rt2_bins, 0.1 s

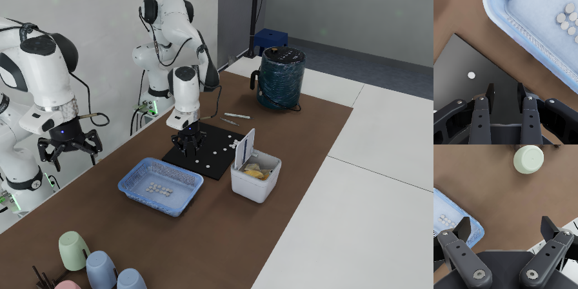R 430 -444 321, 0 0 -100, -66 -75 0, 88. L 500 -17 105, 0 2 -100, -72 -69 -2, 34. Camera 1109 -836 943, -40 68 -62, 85 52 1

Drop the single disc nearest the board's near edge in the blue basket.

0 128 128 128 128 128 128 0 128 135 117 128 128 128 158
